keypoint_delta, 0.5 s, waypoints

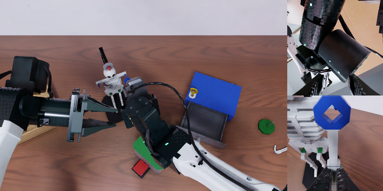R -42 612 298, -34 47 81, 92 0 39, 8. L -74 463 177, 95 31 2, 16 -55 82, 23. Camera 803, -1 90 44, 100 1 0

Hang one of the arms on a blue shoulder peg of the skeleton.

R498504511507501502492501496 L500500500499502495500497503
